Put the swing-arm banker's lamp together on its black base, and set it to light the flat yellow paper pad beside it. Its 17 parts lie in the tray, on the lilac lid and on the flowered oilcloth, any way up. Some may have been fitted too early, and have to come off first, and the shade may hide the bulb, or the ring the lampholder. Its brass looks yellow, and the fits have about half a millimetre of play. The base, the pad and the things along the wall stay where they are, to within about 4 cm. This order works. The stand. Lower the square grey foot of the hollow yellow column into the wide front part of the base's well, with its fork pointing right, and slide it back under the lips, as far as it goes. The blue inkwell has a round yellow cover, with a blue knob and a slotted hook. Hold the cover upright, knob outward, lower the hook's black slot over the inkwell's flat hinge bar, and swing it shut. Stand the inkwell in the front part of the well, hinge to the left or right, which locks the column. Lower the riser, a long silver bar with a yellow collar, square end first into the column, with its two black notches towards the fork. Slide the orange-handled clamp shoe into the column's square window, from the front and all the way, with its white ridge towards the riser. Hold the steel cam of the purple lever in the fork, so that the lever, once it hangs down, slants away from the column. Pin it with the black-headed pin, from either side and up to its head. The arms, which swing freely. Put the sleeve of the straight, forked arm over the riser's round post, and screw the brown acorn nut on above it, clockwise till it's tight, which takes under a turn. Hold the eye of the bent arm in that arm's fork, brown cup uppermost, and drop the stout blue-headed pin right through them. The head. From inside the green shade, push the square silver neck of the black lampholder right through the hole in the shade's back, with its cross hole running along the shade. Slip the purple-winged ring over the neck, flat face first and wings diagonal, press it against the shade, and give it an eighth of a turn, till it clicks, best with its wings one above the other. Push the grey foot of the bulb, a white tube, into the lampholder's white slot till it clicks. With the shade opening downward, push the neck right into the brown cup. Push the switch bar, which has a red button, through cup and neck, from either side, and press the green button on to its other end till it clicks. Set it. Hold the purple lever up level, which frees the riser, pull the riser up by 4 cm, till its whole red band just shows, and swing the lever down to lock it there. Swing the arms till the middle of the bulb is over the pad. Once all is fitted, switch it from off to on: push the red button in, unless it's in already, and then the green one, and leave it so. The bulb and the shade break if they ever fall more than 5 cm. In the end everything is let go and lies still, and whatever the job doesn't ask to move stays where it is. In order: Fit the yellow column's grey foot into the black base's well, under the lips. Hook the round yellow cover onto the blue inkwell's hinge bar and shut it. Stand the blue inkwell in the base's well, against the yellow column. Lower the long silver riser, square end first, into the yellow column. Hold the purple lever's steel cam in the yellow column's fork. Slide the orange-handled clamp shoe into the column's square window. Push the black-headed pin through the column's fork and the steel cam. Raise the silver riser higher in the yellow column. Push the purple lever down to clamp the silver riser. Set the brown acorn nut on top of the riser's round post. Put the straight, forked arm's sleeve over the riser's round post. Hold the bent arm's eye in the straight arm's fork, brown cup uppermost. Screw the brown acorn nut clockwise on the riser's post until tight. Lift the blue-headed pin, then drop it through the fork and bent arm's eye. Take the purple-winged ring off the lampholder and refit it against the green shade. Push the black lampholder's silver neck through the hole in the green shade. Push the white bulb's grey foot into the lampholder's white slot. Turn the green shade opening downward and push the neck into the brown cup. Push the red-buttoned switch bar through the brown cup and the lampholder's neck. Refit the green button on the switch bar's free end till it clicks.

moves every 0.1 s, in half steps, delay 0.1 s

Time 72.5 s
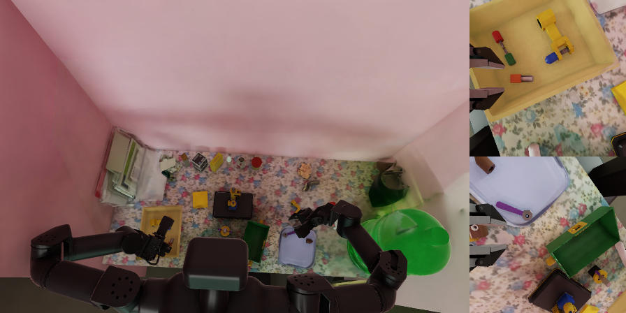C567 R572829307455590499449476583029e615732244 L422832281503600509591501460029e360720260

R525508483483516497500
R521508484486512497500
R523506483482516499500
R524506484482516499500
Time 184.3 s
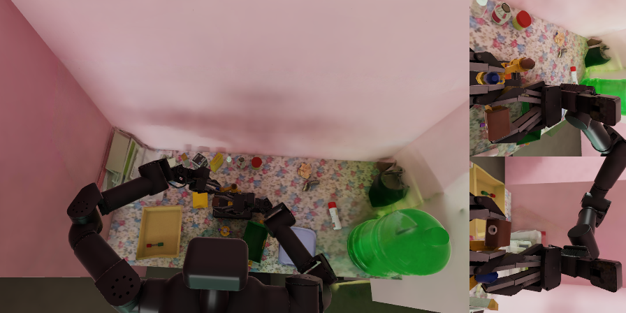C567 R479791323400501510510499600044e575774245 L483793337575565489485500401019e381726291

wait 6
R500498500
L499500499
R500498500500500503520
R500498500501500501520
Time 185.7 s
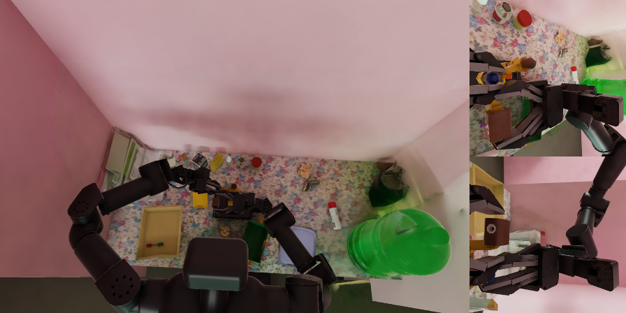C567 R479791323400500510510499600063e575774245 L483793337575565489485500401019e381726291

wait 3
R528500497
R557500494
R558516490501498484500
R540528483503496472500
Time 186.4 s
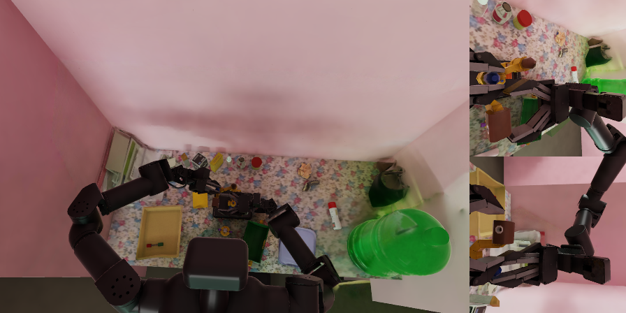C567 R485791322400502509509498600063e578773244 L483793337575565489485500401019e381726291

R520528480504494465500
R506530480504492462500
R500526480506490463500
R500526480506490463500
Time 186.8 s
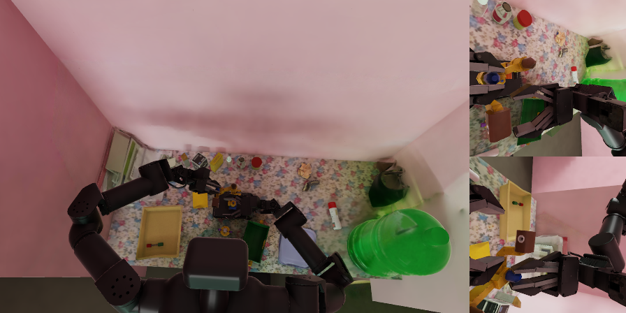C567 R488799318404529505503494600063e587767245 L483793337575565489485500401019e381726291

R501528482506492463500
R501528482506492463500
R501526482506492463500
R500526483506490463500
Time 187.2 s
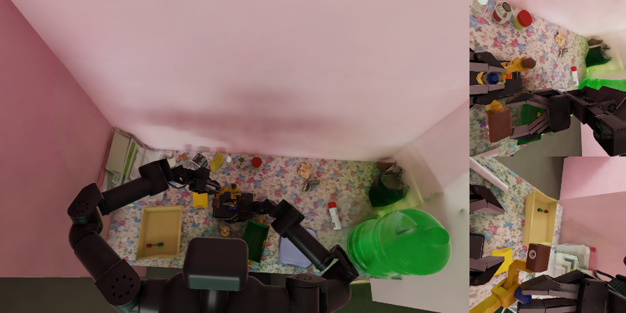C567 R489805314414551501497492600063e590764248 L483793337575565489485500401019e381726291

R499526482506490463500
R500526480506490463500
R497524480506490463500 L500502500
R496524482504492465500 L500504500
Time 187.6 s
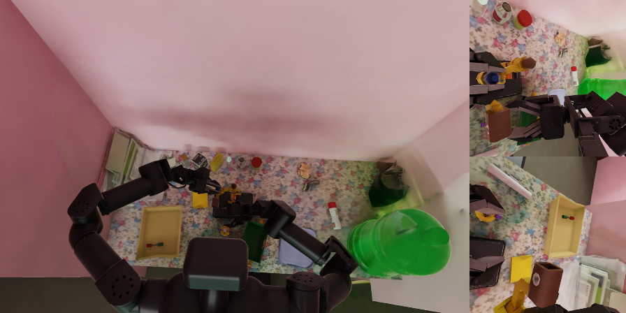C567 R490812310434575499488491599063e589762255 L483793337575565489485500401019e381726291

R494524480504490465500 L500504500500500500514
R496524479504490465500 L500504500500500500514
R496524482504490465500 L479482501500500500512
R496524482504490465500 L456462504
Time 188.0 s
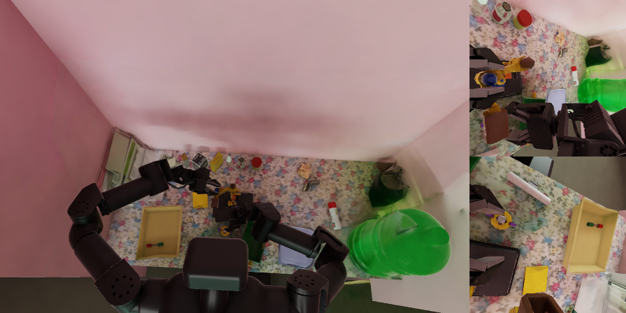C567 R490818307453588497482493598063e585761263 L483793337575565488484500401029e381726290

R496514490504492479500 L465466510
R497516489504492479500 L473484487496508487528
R506526489504494467500 L473494459489518475528
R497528480504490462500 L462510453486518472519
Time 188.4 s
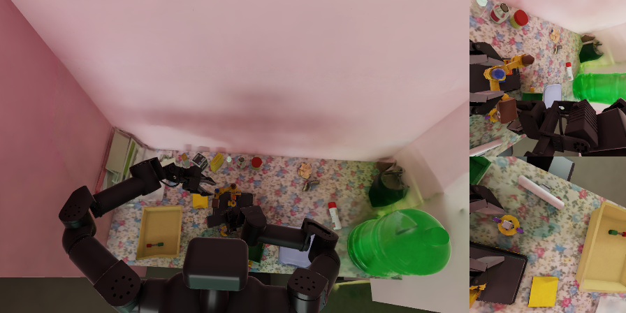C567 R490822304471596498476495597063e578759272 L477787334579559483479499402046e377725287

R499528484506490460500 L467516451484520470505
R500536489506492466500 L474524446484518470500
R500544492506492472500 L479530445486516469500
R501528496503496483500 L491540441486508469500
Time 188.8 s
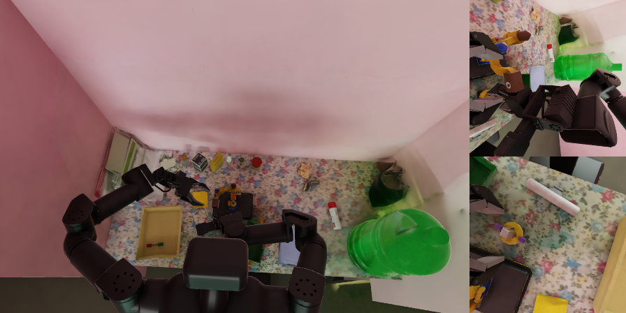C567 R490830300498600499469500595063e564757283 L470789323586535464463497407057e377733283

R500508500 L503552441487500470500
R503500506e503508492 L504548448490500479500
Re506510489 L511550452490496482500
R503504497 L517552455491490477500
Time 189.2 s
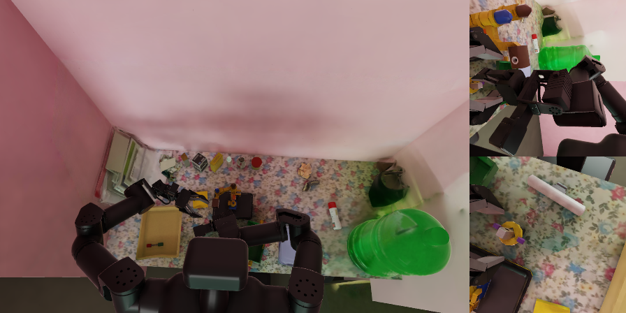C567 R490831300500600500468500595063e561757284 L470796314591519463462499407057e380742280

R503502500 L518556450493490479500
L513542465493494487500
L513532473494494489500
L511528477496494487500
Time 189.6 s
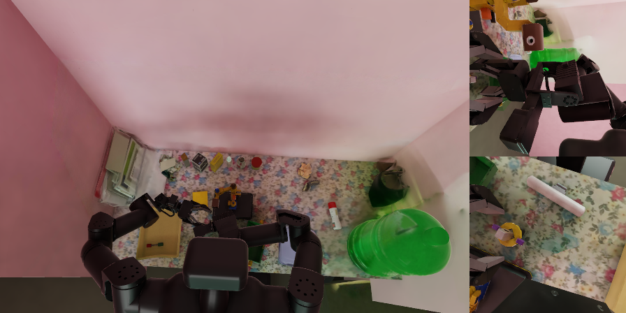C567 R490831300500600500468500595063e561758283 L473805307595505468468500405057e385753276

Re506510489 L511530475496494490500
Re506512486 L510524479497496492500
R501504496 L507518484496496493500
L507516487497496494500
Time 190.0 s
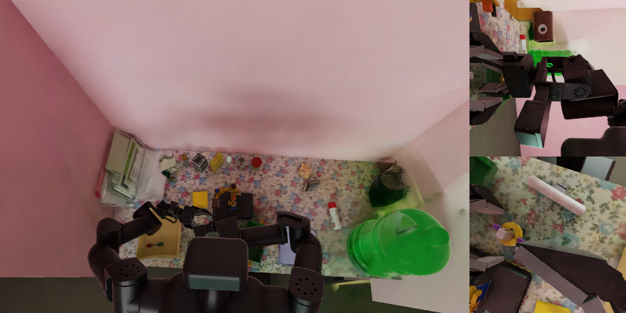C567 R490831300500600500469500595063e561759282 L475809303596499471471500404057e388758273

L506514489
L506512492499498496500
L506510492497498494500
Re504510487 L506512489497498494500
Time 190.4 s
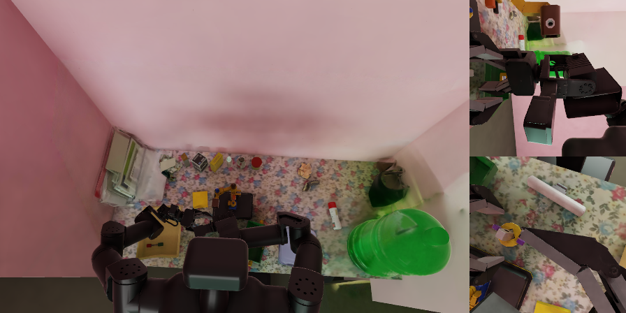C567 R490831300500600500469500595063e561760281 L476812301596495473473500404057e391761271

Re506512486 L504508493
R501502496 L503504497
hold
hold
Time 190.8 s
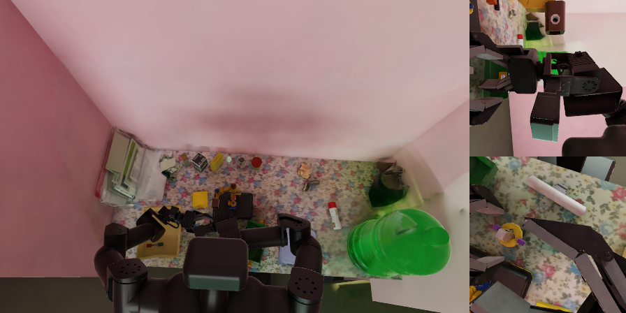C567 R490831300501600500469500595063e561761279 L476812300596494473473499404057e393763271

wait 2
R500518500
R499532499
R503536494
R500530494
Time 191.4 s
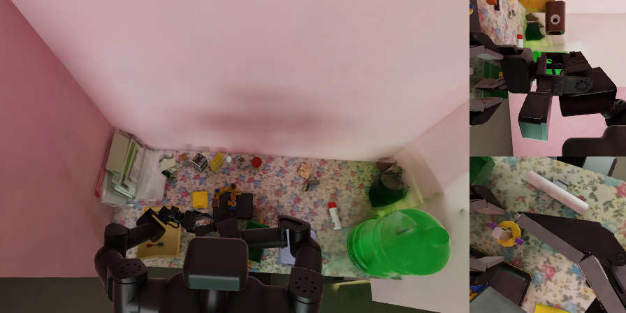C567 R490836300501600501469500595063e561763278 L476813300596493473473499404057e393763271

R499524496
R497518497
R496514499
R496514499
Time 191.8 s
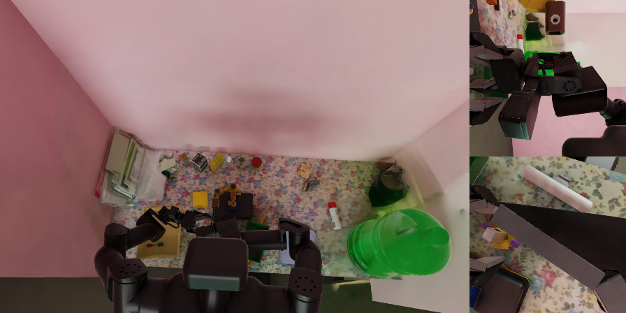C567 R491840300501600500469500595063e561764276 L476813300596493473473499404057e393763271

R497514497e496514482
R497516497e496516482
R497514494
R497506497500500500460
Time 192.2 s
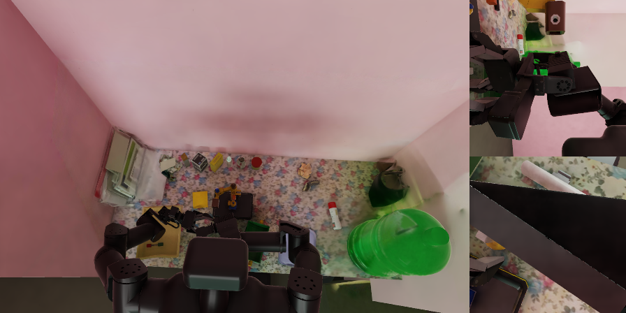C567 R491843300501600500469500595063e560766273 L476813300596493473473499404057e393763271

R496500499500498500460
R496500499500498500460
R497500500500500500460
R497500500500500500460
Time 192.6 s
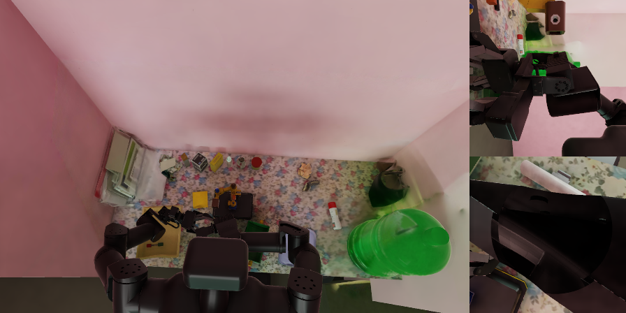C567 R490843300501600500468500595046e560767273 L476813300596493473473499404057e393763271

R499500499500500500460
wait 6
R499470499
R500440500500500503490 L501502501
R500452508
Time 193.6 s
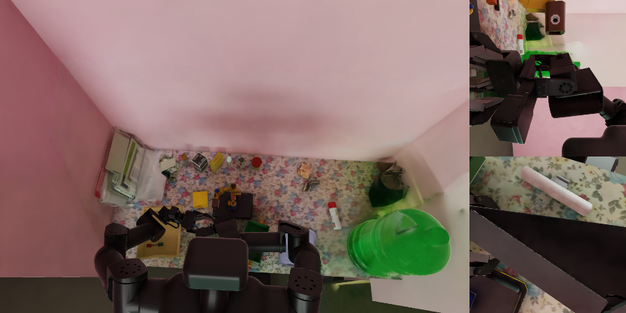C567 R490839299501600499469501595046e561766274 L476813300596493473473499404057e393763271

R511456503506502511490
R520444491507504521490
R524432490506504525490
R527432487506506525490 L516498496
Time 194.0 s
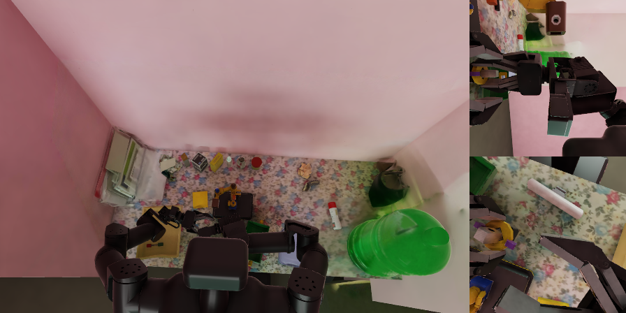C567 R492828298490599503470494595046e569763273 L476813300596493473473499404057e393763271

R525434489507506527490e573500440 L531496491
R523442486504504524490e565500438 L538496487
R517466491501504516490 L525498491
R513472493501504513490 L520498494
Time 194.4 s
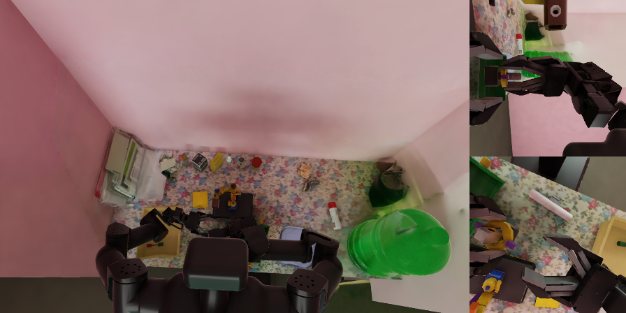C567 R496816296474596507474486596046e583763263 L481812299596493474474499404057e394763271

R513470493501504513490 L520498494
R514470494503502511490 L521498493
R513476496503502508490 L516498493
R510480496501502507490 L513500496
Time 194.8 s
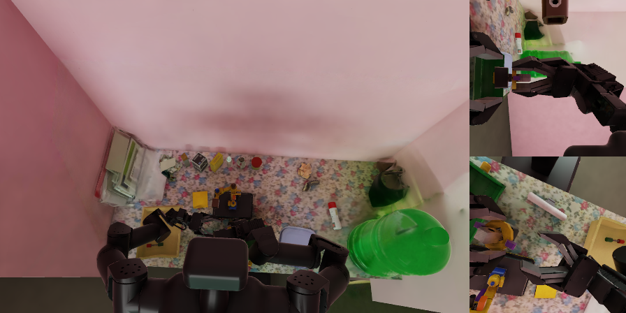C567 R499810294466593510477482596046e589762257 L485812297596493474474499404057e395764271

R506484497501502507490 L511500497
R507486499501502507490 L510500496
R507486499503502506490 L508500497
R507486499501502504490 L508500497
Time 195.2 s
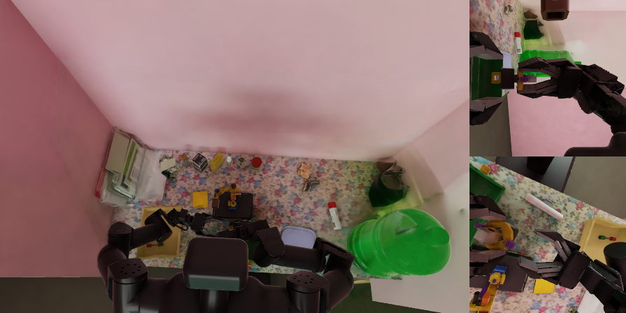C567 R499807294462592511479480596046e591761254 L487812297596493474474499404057e395764272

R506488497501500504490 L508500497
R506492500 L506500497
R504498501 L504500499
hold
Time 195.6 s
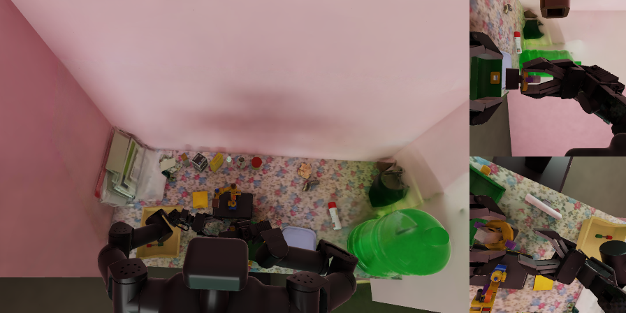C567 R500805293460591511479479596046e593760252 L488812297596493474474499404057e396764272

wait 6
L517498494501498501500
L530498490
L528496489501498501500
L525496491
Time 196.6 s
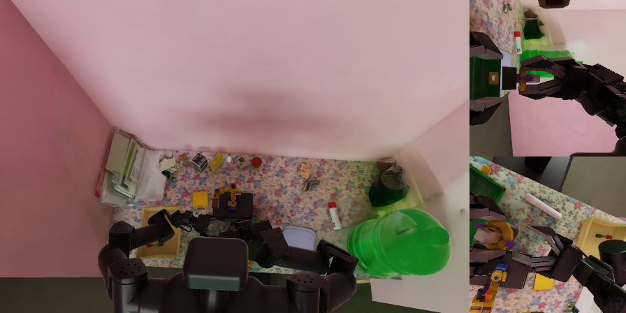C567 R500805294460591512480479596046e593760252 L493812295597495475475500403057e396764272

L518496493501498501500
L513498496
L511500497
L510500499
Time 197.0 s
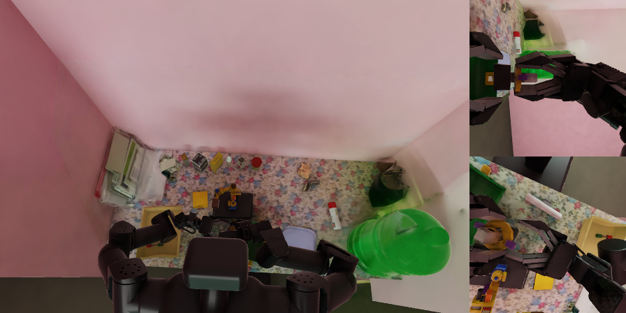C567 R500805294460591512480479596046e593760252 L496811294597495476476501403057e396764272

L514500497
L514500497
L510498496
L504498499500500500460
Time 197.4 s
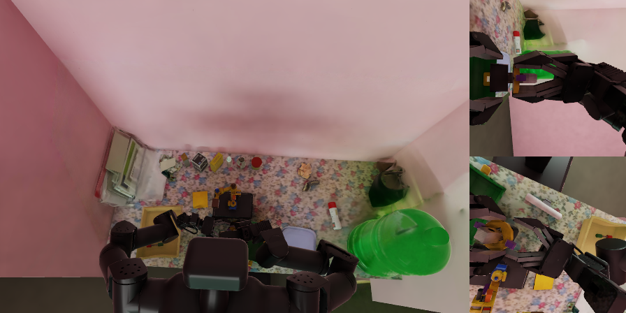C567 R500805294460591512480479596046e593760252 L499811294597495476476501403057e397764273

L500500500500500500460
L499502501500500500460
L497502500500500500461
L499500501500498500461
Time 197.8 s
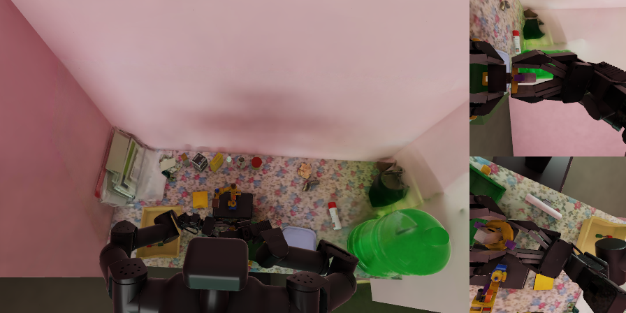C567 R500805294460591512480479596046e593760252 L499811294597495476476501403040e397764273

L499500501500498500461
hold
hold
hold
